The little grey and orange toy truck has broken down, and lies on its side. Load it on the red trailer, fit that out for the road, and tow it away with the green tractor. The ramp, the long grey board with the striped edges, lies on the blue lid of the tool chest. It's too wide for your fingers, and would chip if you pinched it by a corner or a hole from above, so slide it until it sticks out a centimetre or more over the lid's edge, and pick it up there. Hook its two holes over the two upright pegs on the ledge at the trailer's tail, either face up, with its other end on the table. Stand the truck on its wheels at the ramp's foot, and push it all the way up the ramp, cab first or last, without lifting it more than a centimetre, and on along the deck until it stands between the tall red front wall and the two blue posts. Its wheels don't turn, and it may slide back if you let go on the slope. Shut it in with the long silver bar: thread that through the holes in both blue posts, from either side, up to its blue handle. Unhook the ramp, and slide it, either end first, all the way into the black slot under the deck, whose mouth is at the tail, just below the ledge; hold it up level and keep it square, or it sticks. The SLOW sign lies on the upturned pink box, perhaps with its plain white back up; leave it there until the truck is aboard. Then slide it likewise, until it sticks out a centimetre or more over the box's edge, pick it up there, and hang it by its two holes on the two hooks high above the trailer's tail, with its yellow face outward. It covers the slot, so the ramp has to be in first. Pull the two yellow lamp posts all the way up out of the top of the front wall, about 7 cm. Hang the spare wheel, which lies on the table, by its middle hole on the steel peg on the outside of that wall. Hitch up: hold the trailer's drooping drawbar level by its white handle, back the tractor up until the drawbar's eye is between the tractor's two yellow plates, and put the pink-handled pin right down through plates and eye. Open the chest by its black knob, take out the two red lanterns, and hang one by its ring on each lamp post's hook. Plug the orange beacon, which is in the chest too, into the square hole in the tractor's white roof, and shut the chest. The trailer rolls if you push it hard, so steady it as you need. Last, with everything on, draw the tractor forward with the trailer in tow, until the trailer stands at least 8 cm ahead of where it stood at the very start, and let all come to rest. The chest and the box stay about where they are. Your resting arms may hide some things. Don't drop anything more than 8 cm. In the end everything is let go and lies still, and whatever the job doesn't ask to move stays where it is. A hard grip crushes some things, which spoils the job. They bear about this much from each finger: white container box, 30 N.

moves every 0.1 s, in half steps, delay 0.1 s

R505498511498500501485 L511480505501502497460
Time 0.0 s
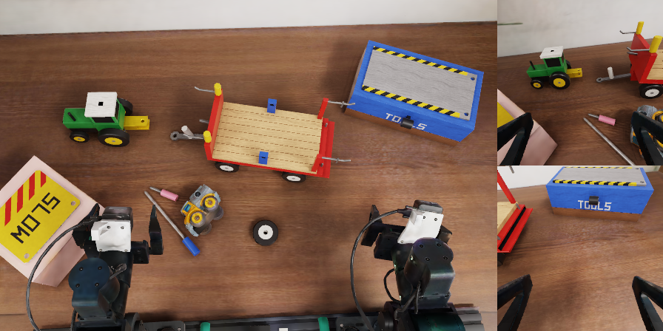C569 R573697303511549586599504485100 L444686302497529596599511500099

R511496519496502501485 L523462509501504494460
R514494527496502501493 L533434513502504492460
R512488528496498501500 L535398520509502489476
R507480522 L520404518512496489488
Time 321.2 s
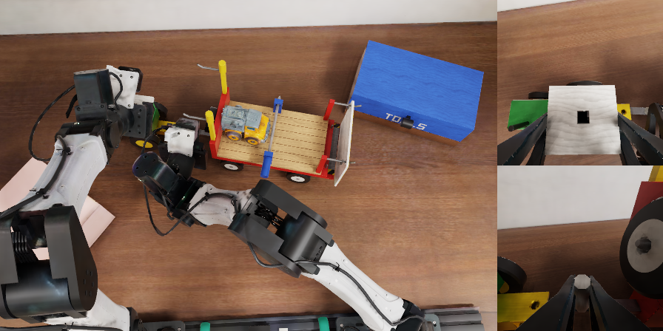C569 R470710359520518596598500480014 L441697359509576564599501486061

L505500504
L505500504
L505500504
L502500503
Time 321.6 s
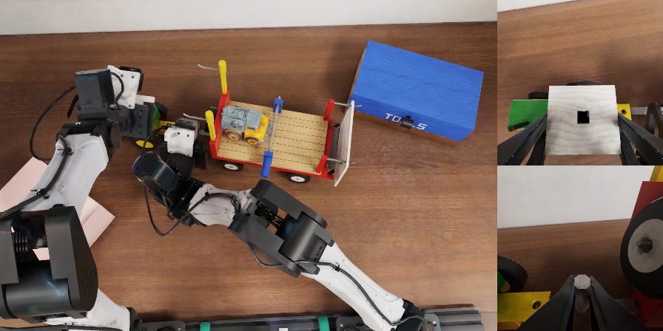C569 R470710359520518596598500480014 L442697359509576564599501485061

hold
L498500504
L498500504
L498500504
L498500504
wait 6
L499500503500496500500
L498500501500492500500
L498500501500492500500
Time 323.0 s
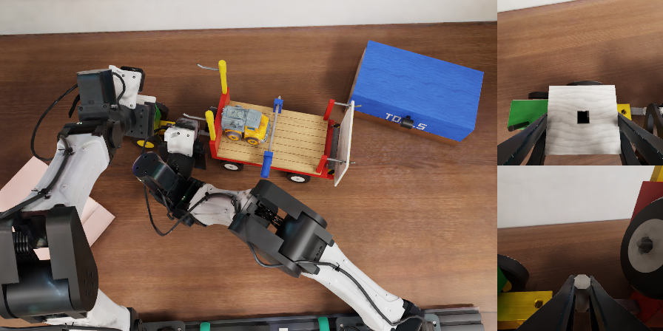C569 R470710359520518596598500480014 L442697359508576564599501486061

hold
hold
hold
hold
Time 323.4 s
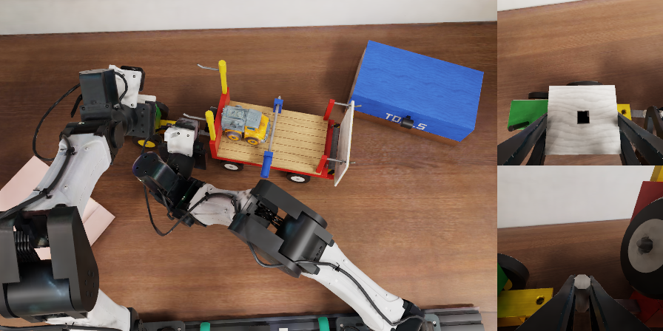C569 R470710359519518596598500480014 L442697359507576564599501488061

R501502502
R500504500
R500502500501500502516
R500502500501500502516
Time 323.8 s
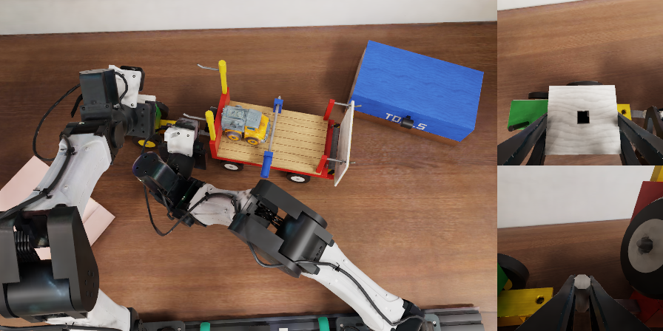C569 R470710358519519596598499481019 L442697359507576564599501489061

R501498502501502502510
R498492504
R498490504
R495490503
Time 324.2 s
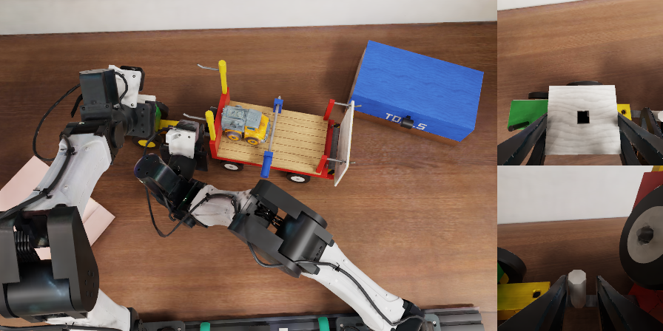C569 R470711358519519596598499481029 L442697359507576564599501489061

R492486481
R488482457
R488474443501500502500
R480464429501498502500
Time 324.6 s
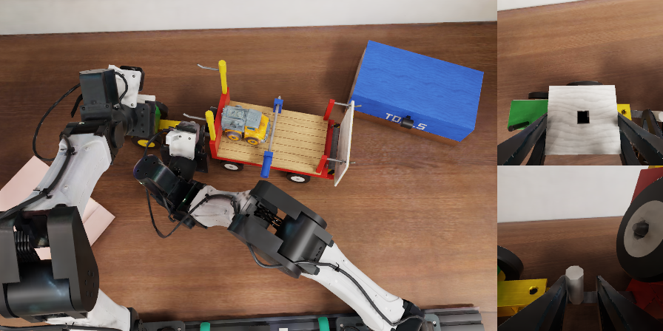C569 R470713355520520596598496480029 L442697359506576564599501489061

R484442438497494499500
R488420455494490502500
R496410466491488501500
R496412469487486499500
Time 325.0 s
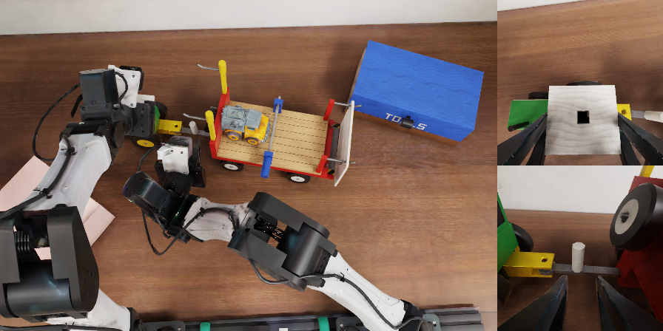C569 R469709347518524595598489484029 L441697359506576564599502490061

R495424465483482497500
R496432459483480497500
R500438454482480498500 L502500499499502498524
R503440452481480496500 L504500499499502498524
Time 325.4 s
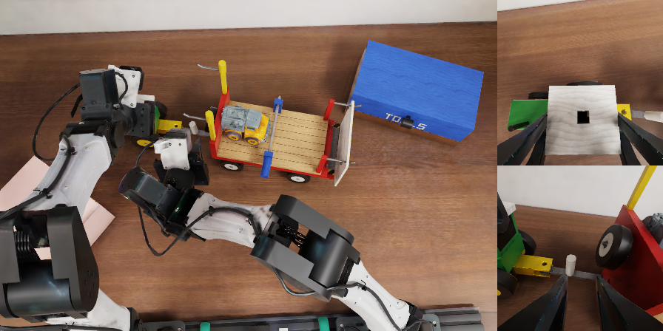C569 R471699342513534593598480494029 L441697359506576564599502489072

R507440449479480497500 L501482484499502498513
R513442448479480497500 L499466470
R518446444479482497500 L500450454500502500500
R524450443479482497500 L503436447504506502500
